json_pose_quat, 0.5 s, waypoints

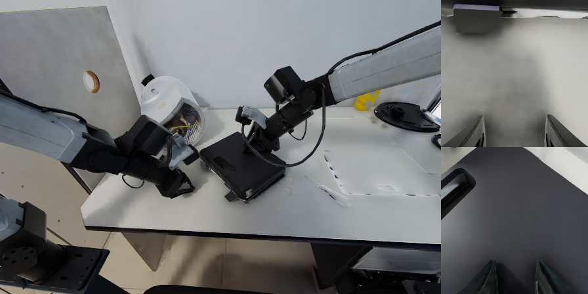R 318 -10 74, 6 67 -74, 100 -6 3, 30. L 221 161 16, 36 -44 -82, -71 -70 6, 45. Camera -86 6 413, 76 12 -64, 11 -99 -6
{"right": {"position": [0.318, -0.010, 0.074], "rotation": [0.236, -0.677, -0.643, -0.271], "gripper": 0.030}, "left": {"position": [0.221, 0.161, 0.016], "rotation": [0.139, 0.883, -0.363, 0.261], "gripper": 0.045}}

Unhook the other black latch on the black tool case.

{"right": {"position": [0.310, -0.019, 0.048], "rotation": [0.223, -0.694, -0.644, -0.233]}, "left": {"position": [0.271, 0.145, 0.021], "rotation": [0.165, 0.837, -0.363, 0.375], "gripper": 0.046}}
